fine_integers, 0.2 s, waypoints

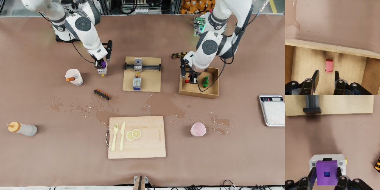R 311 -241 109, 0 -1 -100, 100 -5 0, 40. L 394 326 58, -1 1 -100, -100 2 1, 30. Camera 860 27 1056, -34 -1 -94, 0 100 -1
31054,-24113,10890,22731,21645,-70,4022,39400,32584,5789,21961,-22463,-136,3020

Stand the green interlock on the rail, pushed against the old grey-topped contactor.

31062,-24103,10878,22729,21642,-77,56,39719,36476,10976,21051,-23338,48,7043
